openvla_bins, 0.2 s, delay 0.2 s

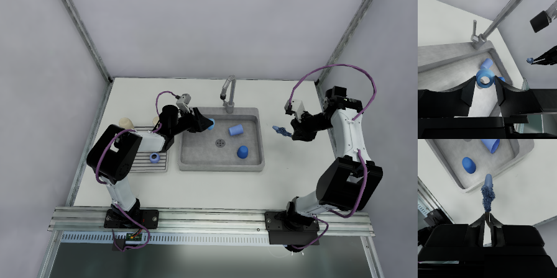R 329 -11 874, -51 17 85, 50 -74 45, 11. L -8 -73 969, 76 -41 51, 59 10 -81, 47. Camera 931, 1 -50 -86

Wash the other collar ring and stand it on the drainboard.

128 128 128 128 128 128 0 91 141 122 124 94 138 4
